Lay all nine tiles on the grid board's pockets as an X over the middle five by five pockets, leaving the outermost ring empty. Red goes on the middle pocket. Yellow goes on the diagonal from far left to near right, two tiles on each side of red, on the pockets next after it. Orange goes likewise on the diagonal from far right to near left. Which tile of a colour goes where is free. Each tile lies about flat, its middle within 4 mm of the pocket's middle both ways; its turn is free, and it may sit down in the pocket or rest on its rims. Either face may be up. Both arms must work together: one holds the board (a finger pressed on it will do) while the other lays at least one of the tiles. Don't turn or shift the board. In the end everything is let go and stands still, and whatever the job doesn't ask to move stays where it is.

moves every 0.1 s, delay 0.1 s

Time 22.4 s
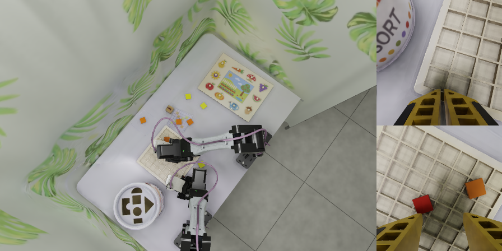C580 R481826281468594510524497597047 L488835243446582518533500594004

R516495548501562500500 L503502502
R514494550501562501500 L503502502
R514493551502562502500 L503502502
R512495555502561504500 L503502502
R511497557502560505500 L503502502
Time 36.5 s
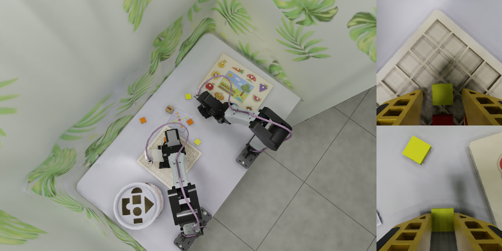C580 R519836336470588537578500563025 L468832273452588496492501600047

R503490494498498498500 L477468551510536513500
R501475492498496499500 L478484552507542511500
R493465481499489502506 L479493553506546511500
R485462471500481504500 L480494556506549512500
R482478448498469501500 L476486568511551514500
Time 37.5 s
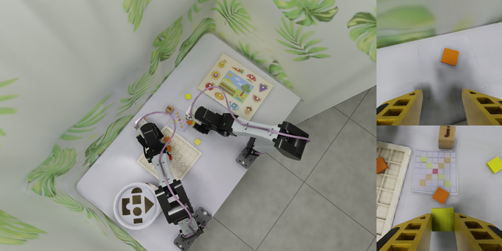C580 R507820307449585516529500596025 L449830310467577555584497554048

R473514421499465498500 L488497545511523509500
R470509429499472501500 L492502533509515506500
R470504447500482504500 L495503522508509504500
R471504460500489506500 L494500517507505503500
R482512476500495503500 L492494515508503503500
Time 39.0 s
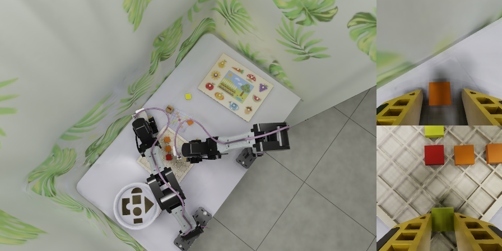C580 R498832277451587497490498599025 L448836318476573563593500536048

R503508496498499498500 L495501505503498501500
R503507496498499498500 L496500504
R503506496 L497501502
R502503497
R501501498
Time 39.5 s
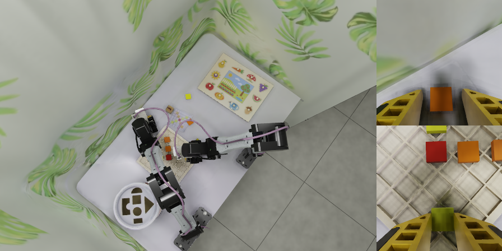C580 R498833276452588495489499599025 L447836320474571565593500537048

hold
hold
hold
R502488506501504499523 L500501500499500499473
R504476512503507499523 L500501500499500500473
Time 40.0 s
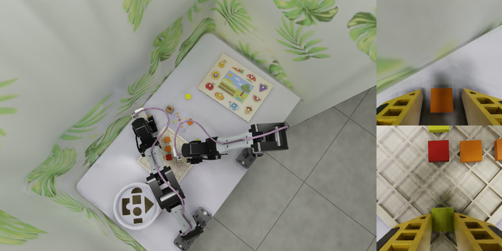C580 R498834276452588495489500599033 L447836320474571565593500537037

R503467526503518501515 L500501500499500500485
R497460539503528504500 L501501499
R500474556503542502500 L501502497498500499500
R505490569503551497500 L501504496
R509496577502557496500 L500486494498497500500
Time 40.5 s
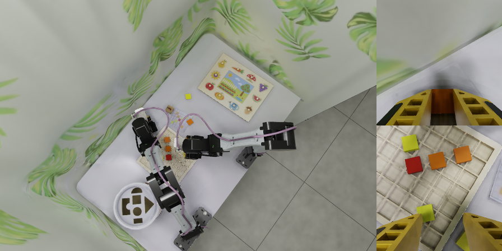C580 R498825285451587507514500599047 L446836320474571565593500537025

R509495581502559498500 L498468491499494502500
R508492584503560500500 L503456478500484503500
R509491586503560501500 L508443467503475504500
R508492589503558501500 L520446451505464505500
R508493590503556502500 L527455439505455505500
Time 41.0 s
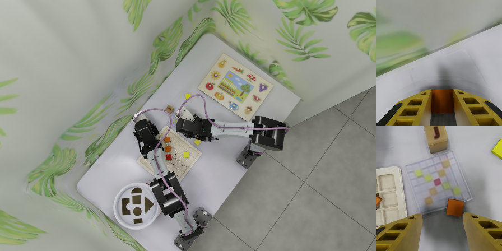C580 R499826315470588536576499565047 L448831311464575555586504551025

R507496583504547502500 L528470431505451504500
R506498575505539503500 L525480427504449504500
R505504560505528503500 L521483429506450504500
R503507551505521502500 L521483431507453505500
R504512534504513500500 L521485432507457505500
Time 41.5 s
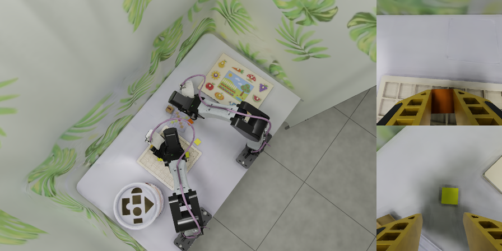C580 R499828343489588547598502519047 L463826287439574527549508587025

R504513523504509499500 L522488432506460505500
R506511514504505498500 L522493430504463505500
R508510510503504497500 L524497428502465505500
R511508509503504496500 L524504436504470503500
R512508508503504496500 L523509446507474502500
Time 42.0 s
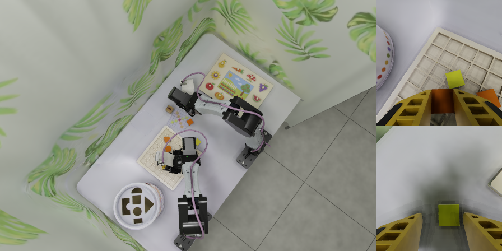C580 R499835347492588547599503513047 L476827263431572497504508600025

R512505507503504496500 L517512463509481501507
R512503508503504496500 L512514478510486500500
R511501508503503496500 L507512489508491499500
R510500508503503496500 L505512494505495499500
R508500506502502496500 L503507496502498499500
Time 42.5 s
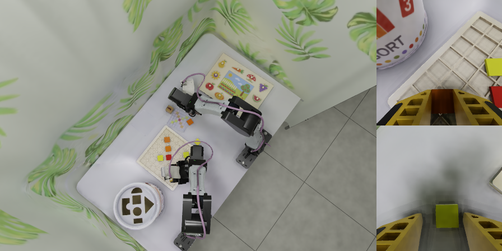C580 R500836347492588547599502512047 L480832254431571491488501599025

R505500504501501497500 L501504497500500500500
R505500504501501497500 L501501497
R505500504501501497500 L501500496
R505500505501501497500 L501498496
R505500505501501497500 L501498496
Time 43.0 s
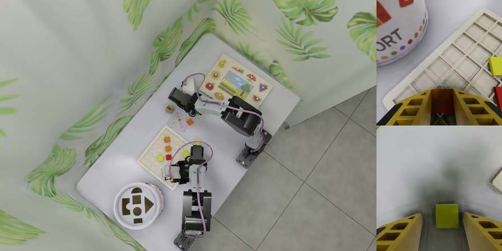C580 R500836347492588547599502512047 L480834254431571490487501599025

R505499504501501497500 L501498496
R504498505 L501498496
R504498504 L501498497
R502498504 L501497499
R501498502 L501497500
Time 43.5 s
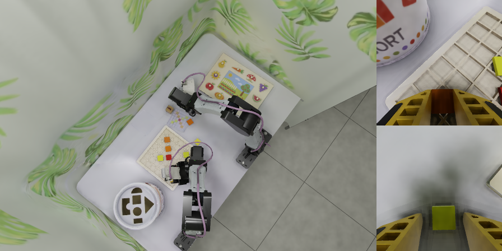C580 R501837348494588547599500512047 L480835253431571490487502599025

R500498501 L500497500
L500498500
hold
hold
hold
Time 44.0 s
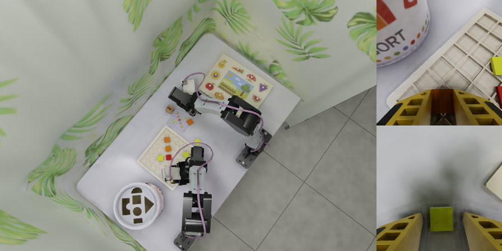C580 R501836348495588548599499511047 L480834253431571491487500599025

R499499500500500501473 L503486499498500498524
R499500500500500501473 L506472498497500497524
R501501499499500500484 L508450507498504491515
R503501498499500499500 L508436517500507487500
R498484496499497501500 L503426519499513481500
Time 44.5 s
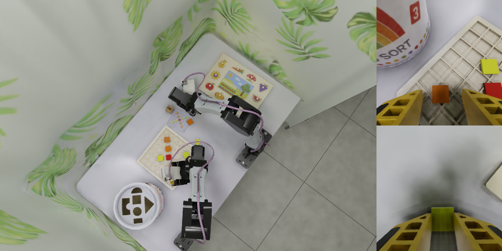C580 R501836348495588548599499511025 L482824255434575493489499599048

R493466494500494503500 L499424516496518478500
R484457480500484505506 L492426507492524476500
R475452467500475508500 L490428503491530475500
R463461445500461508500 L485437496488534476500
R458474428500450505500 L482444492486536477500
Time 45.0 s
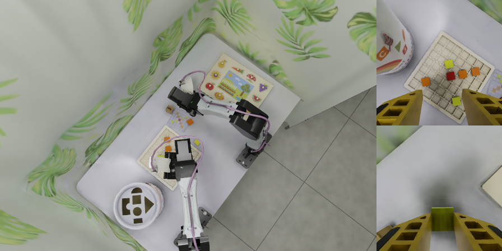C580 R495822342482586548595504530025 L476789263457590509510495599048

R458492416499443500500 L475450485489537483500
R457500412499440498500 L470455481493536488500
R454501411499440499500 L464463470499533497500
R452501411499441500500 L460467464504531505500
R452501411498445501500 L461475459507527511500
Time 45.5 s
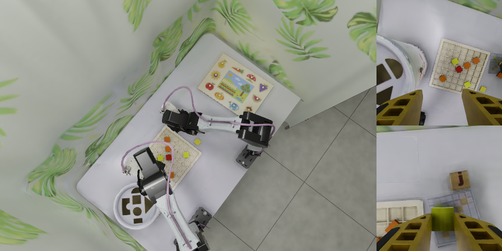C580 R481821313460587528558500581025 L462771254472595513537498593048

R450501411498448502500 L461477457510523516500
R452501414498454503500 L466488462508519514500
R454502417498459504500 L466495468505516512500
R461506430498468505500 L468497483502514507500
R466509440497476505500 L469497493501512504500
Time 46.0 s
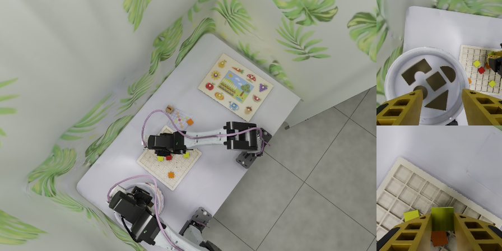C580 R462824280452588501499499600025 L449767229465591522551499586048

R477514458497484504500 L475495504502510504500
R482516470497490504500 L480492509503507504500
R491516480496494503500 L486490510504505505500
R495516486496496501500 L488489509505503505500
R499513492497498500500 L488493507503501505500
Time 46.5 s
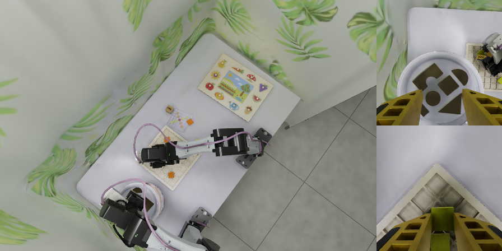C580 R458830271452588496488498599025 L446768228468592522557500582048

R502514496498500499500 L488495505502500504500
R502511496 L488495505502500504500
R502508495 L488495505502500504500
R502507495 L488495506503500504500
R502507495 L488495506503500504500
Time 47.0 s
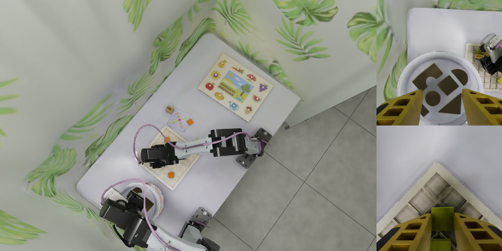C580 R457832271452588496488498599025 L446768228468592522557500582048

R502507495 L488495505503500504500
R503507495 L488495506503500504500
R502507495 L489496505502500504500
R502504495 L491496504502500503500
R500501495 L494496502501500503500
R500499496 L496496501
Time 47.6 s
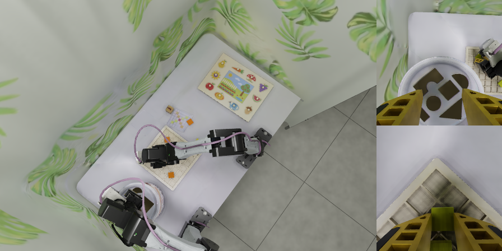C580 R458834271453588496489498599025 L443767229466591524557500582048

R500499496 L498497500
R501500497
R501500498
hold
hold
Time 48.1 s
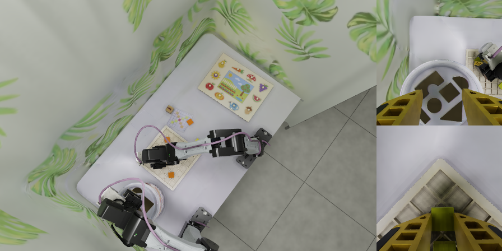C580 R458834270452588494488500599025 L442767230464590524557500582048

hold
hold
R503483501499498500523
R505468501498496500523
R517462510498492499515
R525455519498489500500
